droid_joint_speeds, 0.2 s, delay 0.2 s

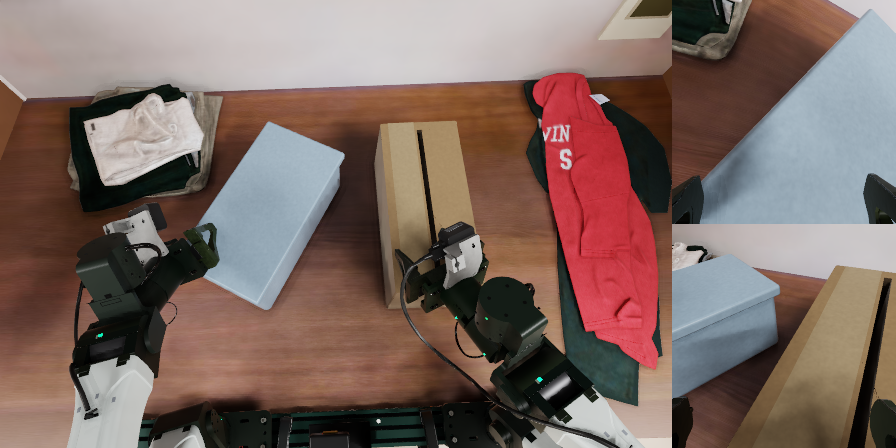R joints 29 42 19 3 4 4, 268 -112 205, 85 40 -33, 41 -91 -6, 77. L joints 12 58 32 -13 19 -17, 310 263 174, 79 -15 -60, 15 -89 42, 79. Camera 71 19 798, 38 0 -93, -4 -100 -2

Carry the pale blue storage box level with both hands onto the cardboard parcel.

[0.22, 0.86, 0.61, -0.18, -0.15, -0.24, 0.16, 0.11, 1.04, 1.20, -1.02, 0.46, -0.13, 0.18]
